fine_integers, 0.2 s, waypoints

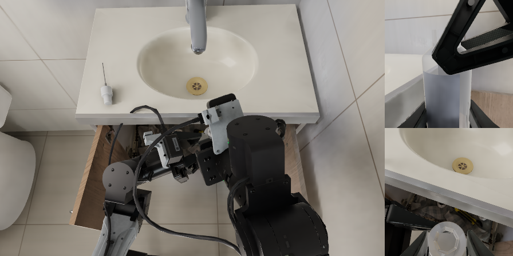R 260 -38 520, 72 31 -63, 43 -90 4, 33. L 266 -34 465, 38 -90 19, -92 -39 0, 32. Camera 66 -14 981, 41 3 -91, 8 -100 0
25998,-3784,52026,-26284,-6143,-12743,3297,26605,-3431,46460,13192,-8802,16123,3152

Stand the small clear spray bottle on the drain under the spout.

26175,-3639,53273,-26140,-6072,-13255,3222,26622,-3406,46459,13198,-8798,16130,2038
